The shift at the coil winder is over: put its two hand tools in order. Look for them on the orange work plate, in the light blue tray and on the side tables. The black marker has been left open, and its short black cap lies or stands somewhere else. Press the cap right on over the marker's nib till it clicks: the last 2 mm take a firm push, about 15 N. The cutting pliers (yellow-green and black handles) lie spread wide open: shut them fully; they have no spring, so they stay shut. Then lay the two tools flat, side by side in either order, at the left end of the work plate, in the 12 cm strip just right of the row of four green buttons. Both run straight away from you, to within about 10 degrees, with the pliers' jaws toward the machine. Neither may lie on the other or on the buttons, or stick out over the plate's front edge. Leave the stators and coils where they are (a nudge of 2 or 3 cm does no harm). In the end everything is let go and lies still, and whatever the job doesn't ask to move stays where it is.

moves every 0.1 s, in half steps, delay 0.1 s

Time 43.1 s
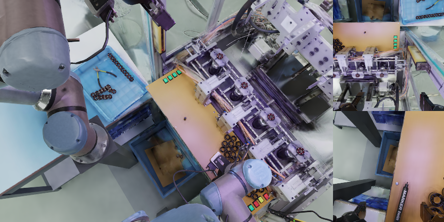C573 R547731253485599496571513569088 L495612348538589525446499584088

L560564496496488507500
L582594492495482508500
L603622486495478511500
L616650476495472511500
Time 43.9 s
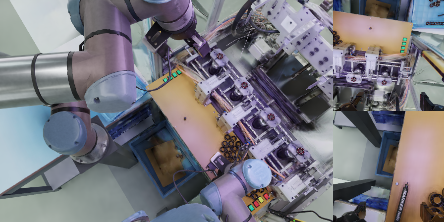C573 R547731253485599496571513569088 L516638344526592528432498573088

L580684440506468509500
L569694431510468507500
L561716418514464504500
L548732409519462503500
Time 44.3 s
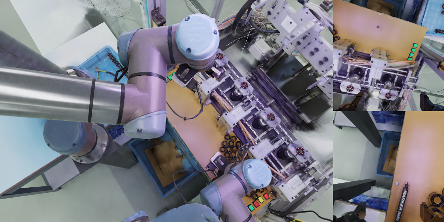C573 R547731253485599496571513569088 L527661337518593533423493563088

L528736406523460498500
L508730407525462495500
L489718414528464490500
L473702425530468486500
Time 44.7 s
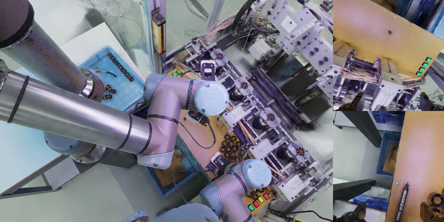C573 R546731253485599496571513569088 L532690326512589543413488549088

L459682435531472482500
L450658448530476479500
L445636459527478477500
L445612471525482476500
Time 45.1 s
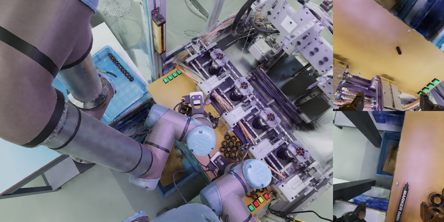C573 R547731253485599496571513569088 L528712317511583555407488536088

L448592480524486475500
L454572486521490475500
L459556492517492478500
L469540496514494483500
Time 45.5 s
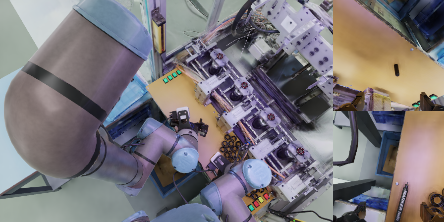C573 R547731253485599496571513569088 L522725314515575564404495529088

L477526499509496487500
L486516500505498492500
L493508500503498495500
L496504499
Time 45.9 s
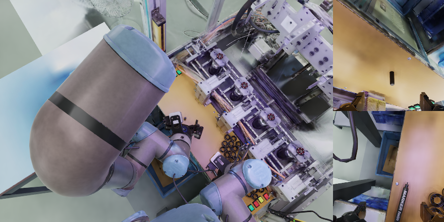C573 R547731253485599496571513569088 L518728314518571568404499527088

hold
hold
hold
hold
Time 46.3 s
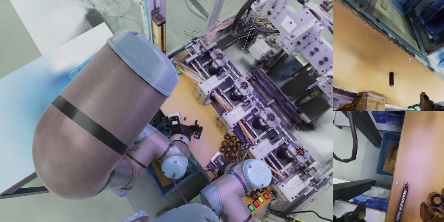C573 R547731253485599496571513569088 L518729314519571568403500526088

hold
hold
R508504496506508499460 L501506506500500500460
R514508493511516498460 L503510509500500500460
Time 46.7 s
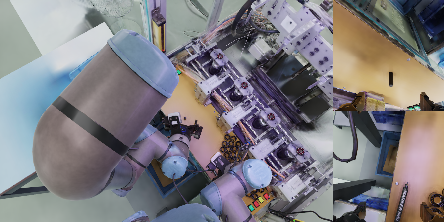C573 R547731253485599496571513569088 L518729314518571568403500526088

R519514489516524498460 L506514513500500500460
R523518487520530499490 L508518517
R524520485523532498460 L508520517500500500460
R525520483523534498465 L509522515500500500464
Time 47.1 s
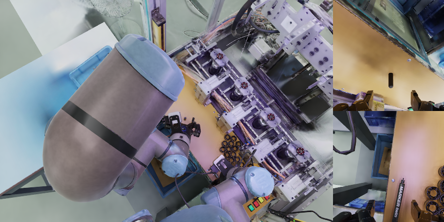C573 R549732252486599503577509563055 L518730316518571568403500526056

R524522485523532498479 L507524512500500500479
R523524484521530497480 L504524508500500500480
R517530489516522498486 L504524505500500500485
R510532492510514499500 L503524502498500499495
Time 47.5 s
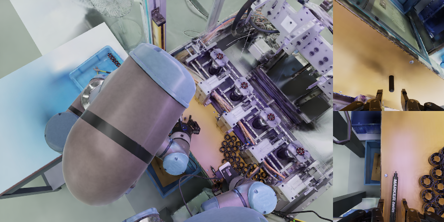C573 R553735251489598514585502553029 L519733317518570569403499526030

R503532495504508501500 L502522501
R499532497 L502522501
R498524499 L502516501
R498516499 L503510499
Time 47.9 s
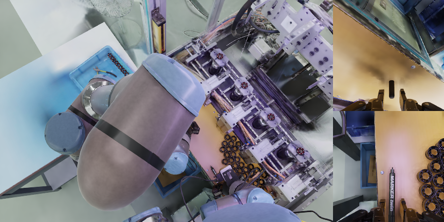C573 R554738250490598518587500549027 L519736317518571568403500526027

R498510499 L503506499
R498506499
R498504499502500501473 L501502498500500500473
R498502499502500501473 L501500498500500500473
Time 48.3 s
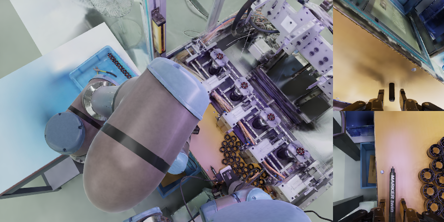C573 R554740250490598518587500549027 L519737318518571568403500526027

R497502501502500501473 L501500498500500500473
hold
R497500501500500500483 L500500500500500500483
R498500499500500500490 L500500500500500500491
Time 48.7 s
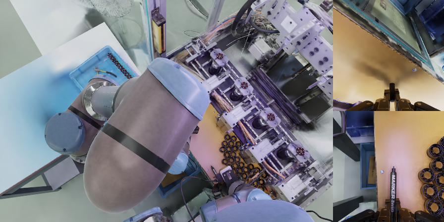C573 R554740250490598518587500549010 L519737317518571568403500526010

R498500499500500500490 L500500500500500500491
R498500499500500500490 L500500500500500500491
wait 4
R500492500 L500490500
R500486500 L501480498
R499480502 L502476494491496499491
R501474506 L505474489481490500491
R498474511501500496490 L505480484469484499491
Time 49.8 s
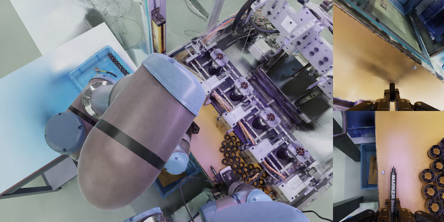C573 R553739250489598518587500549010 L519735317518571568403500526010

R497476515502498494490 L506484480458478499491
R495480518504498491490 L509490475451474499491
R493482522505496492490 L509492472446470498491
R492484523507496490490 L511492469443470499491
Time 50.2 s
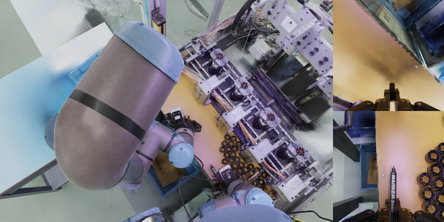C573 R552736251491598519587498549010 L520734315513581557402504517010

R492484526507496490490 L513492470443468499491
R492484526507496490490 L514492468443468499491
R492484526507496490490 L514492468443468499491
R492484526507496490490 L514490468443468499491
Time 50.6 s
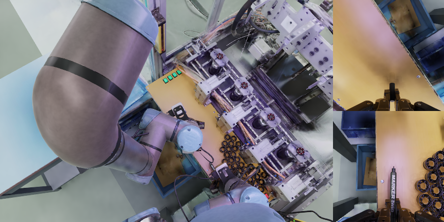C573 R551735254494598521586494551010 L521733311507592538400506502010

R491484525507498490490 L514490468443470499491
R491486525507498490490 L514490468443470499491
R491486525505498489490 L514490468442470498491
R492486526504496491490 L514490468442468498491
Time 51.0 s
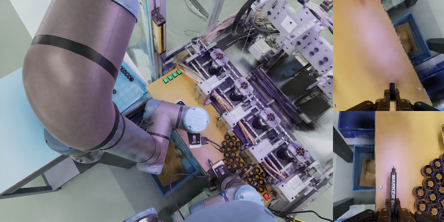C573 R550733257498597524585489551010 L522732307504599515401505488010

R492486526504496491490 L514490468442468498491
R492486523505496492490 L515490469442468498491
R492484523507496490490 L515492469443468499491
R492484523507496490490 L514490471443468499491
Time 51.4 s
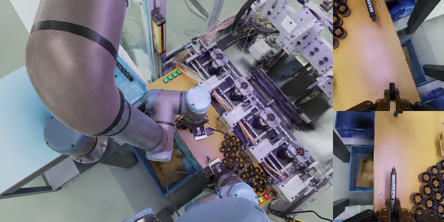C573 R549732260501597526584485553010 L524731303504600491403501474010

R491484525507498490490 L514490471446468498491
R494488520505498492490 L510492478458476499491
R494488520504498493490 L510494478461478498491
R495490518504498493490 L510494481462478499491
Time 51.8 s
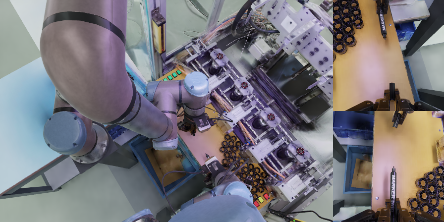C573 R548730262504596528582481553010 L525730299507595471407495462010

R495492516503498495490 L509494482465480499491
R495492516503498495490 L509494482465480499491
R495492516503498495490 L508494484467482500491
R495492516503498495490 L508494484468482498491
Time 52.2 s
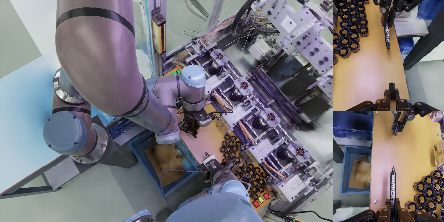C573 R547729264506595530582478554010 L526730297510590457411489456010

R496492514503498495490 L507496486471484500491
R497492512502498494490 L506496487474484500491
R497494512 L505496489477486499491
R498494511 L505496489477488499491
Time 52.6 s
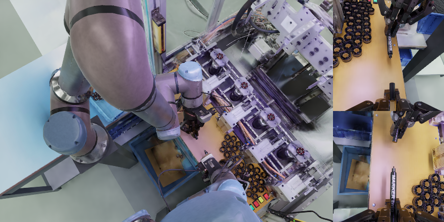C573 R546728266508595531581476554010 L527729295514584447414483452010

R499494509502500497490 L504498491479488498491
R499494509 L505498492481490500491
R499494509502500497490 L504498493484490499491
R498496506 L503498495486492500491
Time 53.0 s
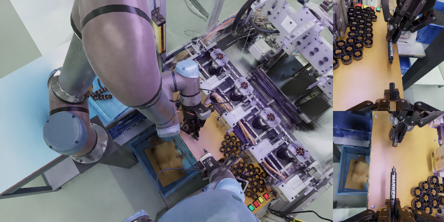C573 R546728267509595531580475554010 L528729293517579441416479449010

R498496506502498497490 L503498495486492500491
R498496506 L503498495486492500491
R498496506 L504498493486492500491
R497496508 L504498493486492500491
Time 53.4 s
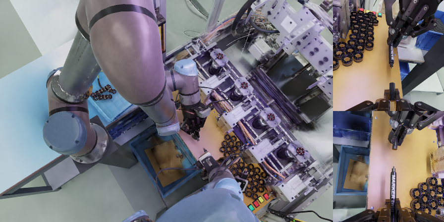C573 R546727267510594532580473554010 L528728292519575436418476448010

R497496508502500497490 L504498493486492500491
R499496509 L504498493486492500491
R499496509 L504498493486492500491
R500496507502500497490 L503498495487492498491
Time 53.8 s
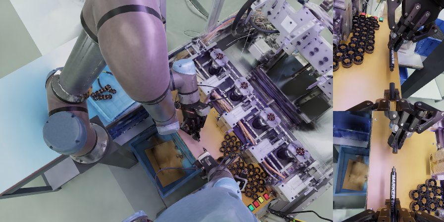C573 R545727268510594533579472554010 L529728292521571433420473447010

R499496504 L502500497491494499491
R501496503 L501500498494496498491
hold
hold
